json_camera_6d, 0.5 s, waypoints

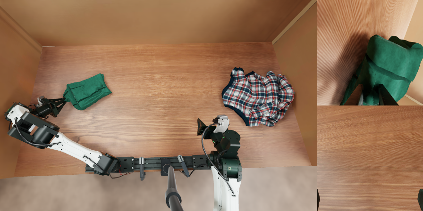R 244 74 787, -19 -67 72, 97 -3 23, 95. L -537 -28 901, 53 -52 67, 2 -78 -63, 15. Camera 894, -1 -32 -95
{"right": {"position": [0.244, 0.074, 0.787], "rotation": [0.135, -0.743, -0.655, 0.973, -0.027, 0.231], "gripper": 0.095}, "left": {"position": [-0.537, -0.028, 0.901], "rotation": [-0.846, -0.349, 0.403, 0.023, -0.779, -0.627], "gripper": 0.015}}

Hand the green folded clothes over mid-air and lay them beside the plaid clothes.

{"right": {"position": [0.244, 0.074, 0.787], "rotation": [0.135, -0.743, -0.656, 0.973, -0.027, 0.231], "gripper": 0.095}, "left": {"position": [-0.526, -0.064, 0.849], "rotation": [-0.869, -0.382, 0.314, 0.134, -0.793, -0.595], "gripper": 0.000}}
